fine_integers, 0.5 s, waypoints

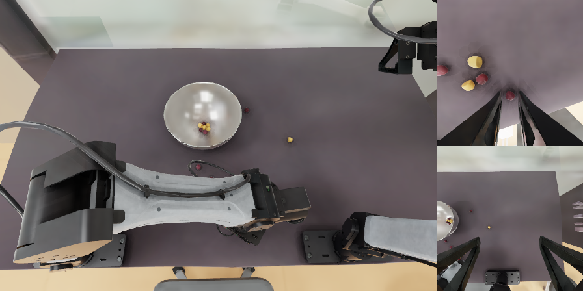R 279 -357 310, 47 0 -88, 0 -100 0, 98. L 52 -59 16, -1 2 -100, -55 -83 -1, 29. Camera -33 -2 617, 45 -2 -89, -2 -100 1
27881,-35669,31044,-30455,24,-7586,9820,5150,-5941,1557,-29899,9033,171,2885

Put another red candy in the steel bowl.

27884,-35665,31054,-30450,19,-7616,9820,5141,-5932,1550,-29899,9024,173,500
